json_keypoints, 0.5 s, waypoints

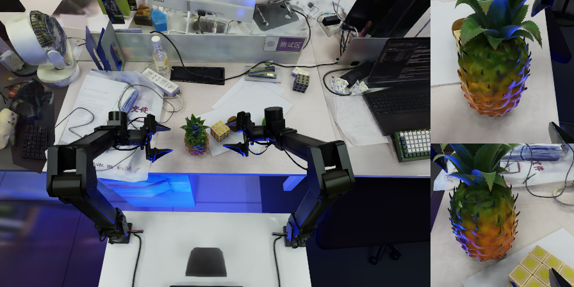R 338 -64 111, 10 94 -31, 99 -10 1, 88. L 320 155 102, 17 -92 -34, -98 -19 2, 88. Camera -111 -12 911, 46 -1 -89, 1 -100 2
{"right": {"points": [326.3, -177.8, 148.2, 284.7, -58.9, 110.2, 392.0, -70.1, 110.9]}, "left": {"points": [299.5, 266.2, 143.0, 267.5, 144.9, 103.6, 373.2, 165.7, 101.1]}}

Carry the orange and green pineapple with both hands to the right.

{"right": {"points": [333.2, -169.7, 144.6, 279.9, -55.4, 107.2, 387.7, -56.5, 105.8]}, "left": {"points": [297.8, 265.3, 143.8, 263.0, 143.9, 107.1, 369.2, 162.2, 104.0]}}
